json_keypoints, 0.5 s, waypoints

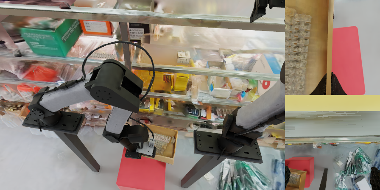R 276 -359 1013, 46 -2 -89, -1 -100 2, 94. L 1 -30 493, -2 -48 -88, -99 10 -3, 4. Camera -243 -64 1243, 61 10 -78, 16 -99 0
{"right": {"points": [220.4, -356.8, 1119.4, 276.5, -302.2, 1011.9, 275.7, -416.2, 1014.2]}, "left": {"points": [4.1, 27.7, 598.3, -10.4, -28.6, 492.6, 13.4, -31.0, 493.3]}}

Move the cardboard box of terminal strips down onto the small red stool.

{"right": {"points": [220.4, -356.7, 1119.4, 276.4, -302.2, 1012.0, 275.7, -416.1, 1014.2]}, "left": {"points": [-12.7, 58.7, 465.7, -29.2, 8.7, 357.3, -8.6, 6.6, 357.2]}}
